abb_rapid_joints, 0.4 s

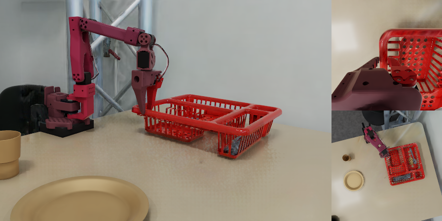R joints -23 -5 18 76 66, 174 67 71, 1 -1 -100, 10 100 -1, 14. Camera 534 -484 219, -48 85 -22, 86 50 4
MoveAbsJ [-22.6,-5.4,17.6,76.0,66.5], vmax, fine, tool0;
g_MoveTo 14.4;

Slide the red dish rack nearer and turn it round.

MoveAbsJ [-37.8,-15.6,29.5,74.7,34.2], vmax, fine, tool0;
g_MoveTo 0.0;
